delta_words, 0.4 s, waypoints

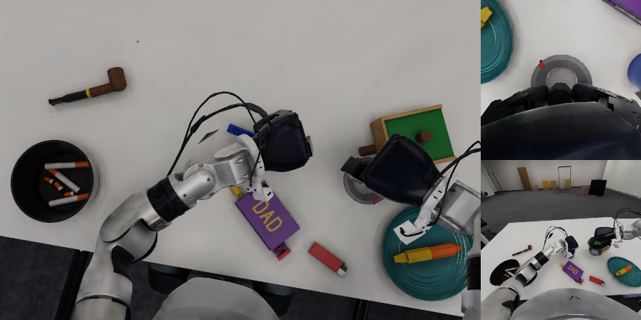R 213 625 30, 1 100 -9, -91 5 41, 23, tips -19 64 119, -20 103 119, -53 46 56. L 68 700 100, -3 97 25, 100 1 8, 14, tips 6 73 122, 12 103 121, 51 52 62. Camera 751, 0 99 10, 100 0 0

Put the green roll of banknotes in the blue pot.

R right 0 tipaway 0 close 23t500500500i500500500 L up 1 tipaway 0 open 20t501497501i501502501
